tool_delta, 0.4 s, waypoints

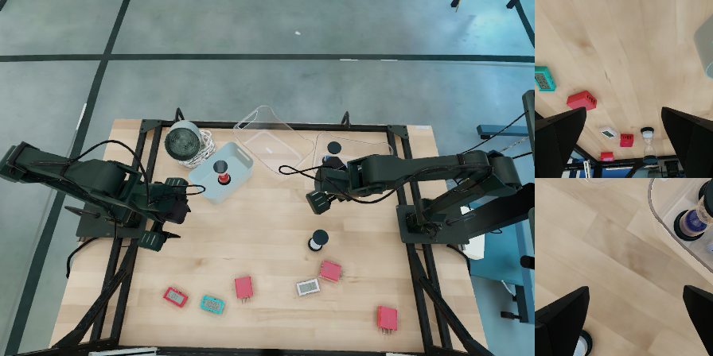R 187 788 315, -20 93 29, 86 3 51, 65. L -223 760 213, 41 90 -11, 26 0 96, 69. Camera 935, 1 91 41, 100 -1 0

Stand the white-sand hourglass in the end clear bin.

R412419485504490480501 L500500500500500500501
